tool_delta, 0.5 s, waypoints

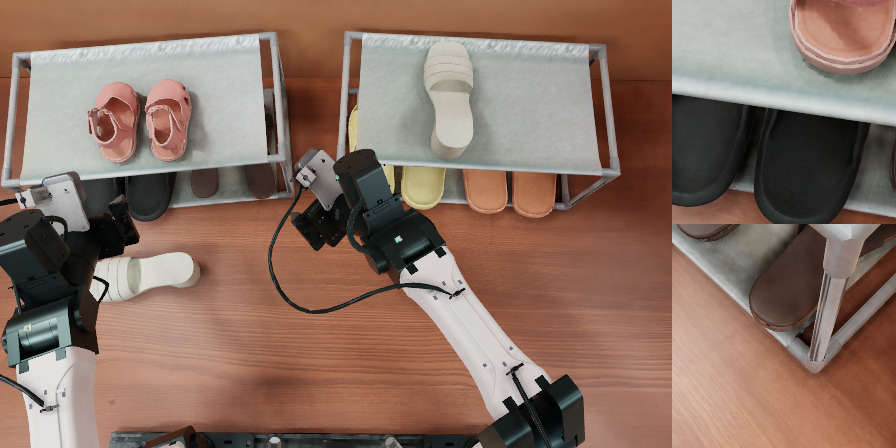R -35 753 261, -55 71 45, 66 3 75, 89. L -370 701 226, -22 60 77, 97 3 25, 93. Camera 969, 0 96 28, 100 0 0

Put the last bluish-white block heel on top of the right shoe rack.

R486421567531502472501 L442466435516529489501
